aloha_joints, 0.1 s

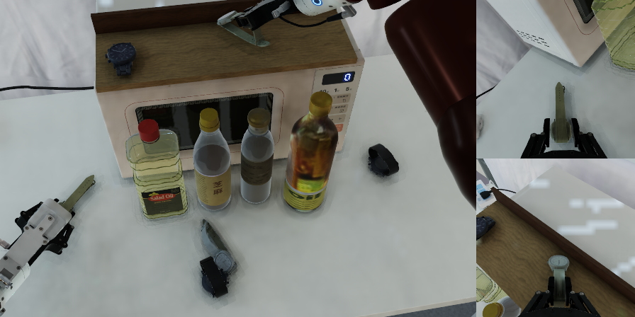R joints 82 2 -30 -41 8 63 36, 743 -37 336, 61 44 -66, 60 -80 1, 15. L joints -20 37 15 -70 2 -2 -28, 630 318 47, 84 -37 -40, -54 -66 -52, 30. Camera 110 90 833, 59 -11 -80, -18 -98 0
[-0.344, 0.645, 0.265, -1.217, 0.027, -0.040, -0.490, 0.41, 1.437, 0.043, -0.518, -0.721, 0.136, 1.091, 0.636, 0.20]

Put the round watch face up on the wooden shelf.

[-0.344, 0.645, 0.265, -1.217, 0.027, -0.040, -0.490, 0.40, 1.426, 0.045, -0.518, -0.723, 0.136, 1.086, 0.634, 0.00]
